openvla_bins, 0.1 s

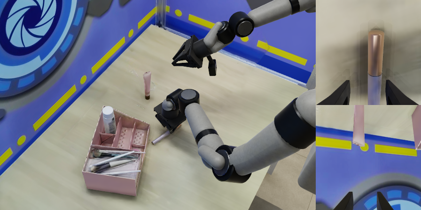R 61 -148 1281, -76 30 57, -17 76 -63, 21. L 40 81 1362, -2 62 79, 65 61 -46, 34. Camera 1133, 1 -63 -78

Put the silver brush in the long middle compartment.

128 128 128 128 128 128 59 128 128 129 128 128 128 96
